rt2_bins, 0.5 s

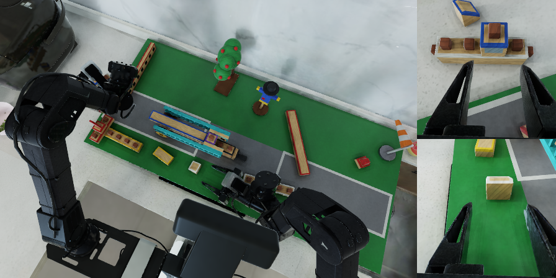R 264 42 55, 15 94 -31, 99 -17 -1, 53. L 418 490 75, 32 77 -55, 92 -38 0, 43. Camera 179 19 740, 27 10 -96, 35 -94 0

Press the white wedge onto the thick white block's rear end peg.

0 128 128 128 128 128 128 120 128 128 120 137 123 127 149
